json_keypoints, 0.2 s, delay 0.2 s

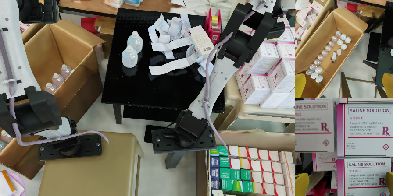R 320 -488 186, -10 -28 -95, -99 7 8, 92. L 280 231 321, 48 1 -88, 0 -100 -1, 94. Camera -248 -9 895, 42 -7 -91, -9 -100 4
{"right": {"points": [331.6, -453.5, 300.5, 375.5, -491.5, 181.4, 263.7, -483.7, 190.7]}, "left": {"points": [221.6, 230.5, 425.6, 279.6, 174.4, 320.1, 279.4, 288.4, 320.9]}}

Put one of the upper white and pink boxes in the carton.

{"right": {"points": [321.9, -453.7, 310.2, 365.5, -495.0, 191.8, 252.5, -487.4, 202.1]}, "left": {"points": [221.6, 230.5, 425.6, 279.6, 174.4, 320.2, 279.4, 288.4, 321.0]}}
